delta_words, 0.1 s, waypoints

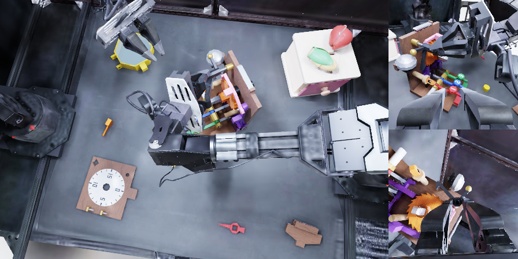R 22 531 250, 40 37 84, -22 -85 47, 15. L -95 515 300, 67 38 -64, -64 -14 -76, 17. Camera 718, -1 97 23, 100 1 0

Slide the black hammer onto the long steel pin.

R right 7 down 1 away 4 tipaway 0 close 15 L right 1 tipaway 0 open 1
